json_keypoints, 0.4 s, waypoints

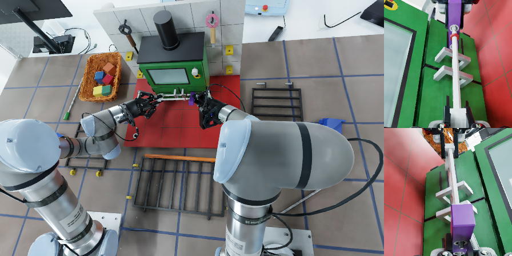R 602 -56 145, 60 73 -34, 53 -4 85, 18. L 604 104 144, 60 -71 -37, -53 -1 -85, 17. Camera 160 -198 895, 37 18 -91, 7 -98 -16
{"right": {"points": [530.1, -143.1, 186.0, 591.8, -55.3, 129.1, 612.1, -56.9, 161.5]}, "left": {"points": [531.9, 189.0, 189.0, 594.6, 104.3, 128.8, 614.0, 104.5, 159.9]}}

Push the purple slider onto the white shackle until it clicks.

{"right": {"points": [530.1, -125.0, 186.8, 596.7, -37.9, 136.8, 607.2, -38.6, 153.8]}, "left": {"points": [531.7, 189.9, 189.3, 598.6, 105.0, 136.2, 609.2, 105.0, 153.2]}}
